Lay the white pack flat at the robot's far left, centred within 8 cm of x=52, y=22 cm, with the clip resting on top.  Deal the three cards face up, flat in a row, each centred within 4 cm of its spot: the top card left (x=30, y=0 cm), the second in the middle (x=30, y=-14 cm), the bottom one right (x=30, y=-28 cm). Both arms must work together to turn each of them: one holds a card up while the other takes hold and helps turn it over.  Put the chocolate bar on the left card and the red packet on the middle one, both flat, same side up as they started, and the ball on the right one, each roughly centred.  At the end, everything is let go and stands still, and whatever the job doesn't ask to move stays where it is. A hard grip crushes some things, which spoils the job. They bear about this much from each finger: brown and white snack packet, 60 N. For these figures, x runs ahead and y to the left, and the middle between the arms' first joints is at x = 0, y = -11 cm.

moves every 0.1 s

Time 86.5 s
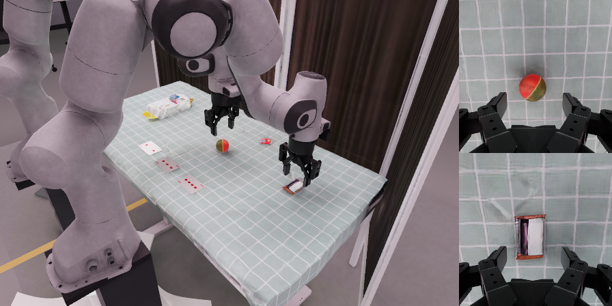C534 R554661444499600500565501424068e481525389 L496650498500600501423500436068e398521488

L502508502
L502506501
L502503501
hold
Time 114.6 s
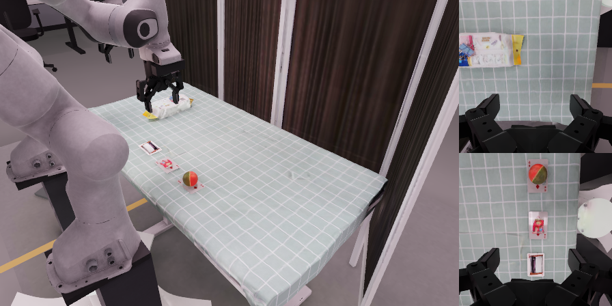C534 R451615476500600502423501436085e403508376 L395609567500600501424501436085e318510482

R502483499
R501496499
R500504498
R500502499
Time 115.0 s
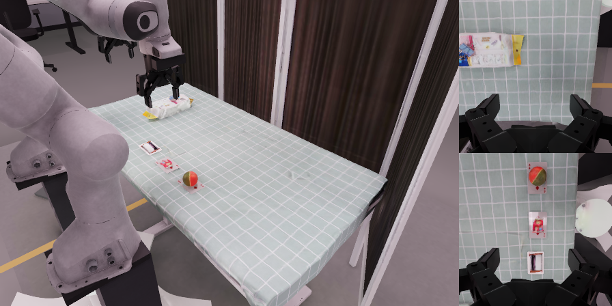C534 R451612476500600502423501436085e402509374 L395609567500600501424501436085e318510482

hold
hold
hold
hold
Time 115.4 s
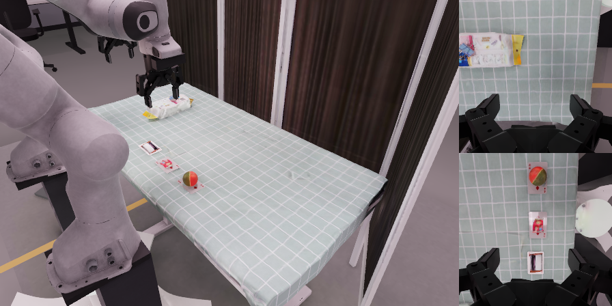C534 R451612476500600501423501436085e402509374 L395609567500600501424501436085e318510482

hold
hold
hold
hold
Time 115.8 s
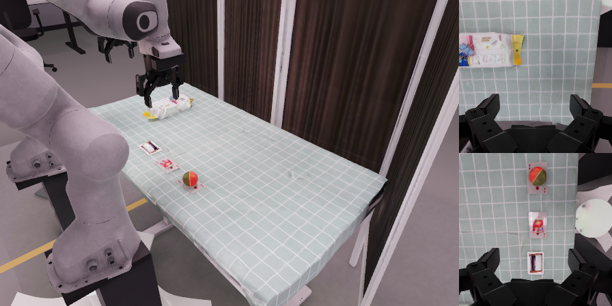C534 R451612476500600501423501436085e402509374 L395609567500600501424501436085e318510482

hold
hold
hold
hold
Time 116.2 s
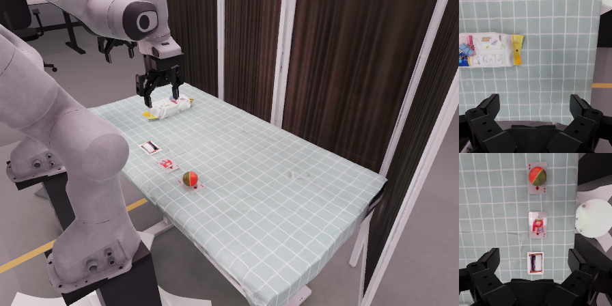C534 R451612476500600501423501436085e402509374 L395609567500600501424501436085e318510482

done
